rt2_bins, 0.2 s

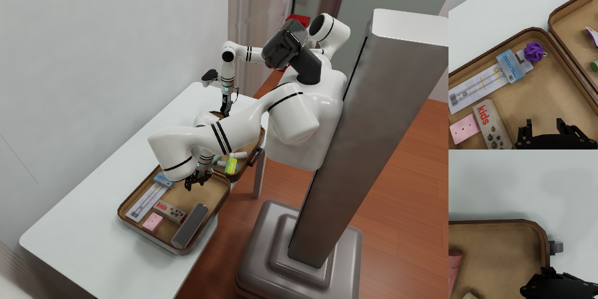R 359 -265 51, 1 0 -100, -7 -100 0, 6. L 277 194 89, 27 -3 -96, -52 -84 -12, 46. Camera -72 711 894, 29 -64 -71, -91 -42 0

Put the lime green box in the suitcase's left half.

0 128 128 128 128 128 128 255 119 107 132 134 131 106 68
